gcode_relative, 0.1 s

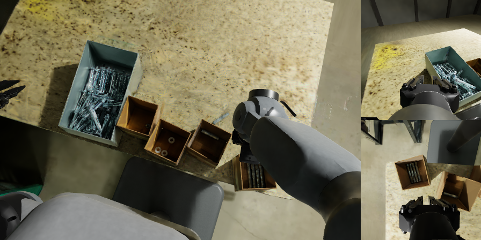R 357 -204 156, 9 -13 -99, -15 98 -14, 17. L 289 465 231, 76 -27 -60, -35 -94 -1, 26. Camera 138 -72 1000, 25 9 -96, 33 -95 0

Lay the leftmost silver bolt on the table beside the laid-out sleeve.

T1 G91 G1 X-12.6 Y-7.6 Z0.9 A-0.8 B1.1 C1.6 S16.2
T2 G91 G1 X0.0 Y0.0 Z0.0 A0.0 B0.0 C0.0 S25.4
